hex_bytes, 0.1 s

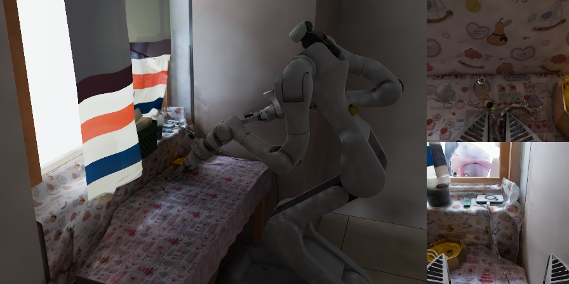R 135 630 2032, -85 37 38, 40 -1 91, 119. L -174 823 1832, -65 70 31, 42 -1 91, 18. Camera 847, 0 34 94, 100 0 0

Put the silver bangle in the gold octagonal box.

8008008008008008000267F680680E800800800D70
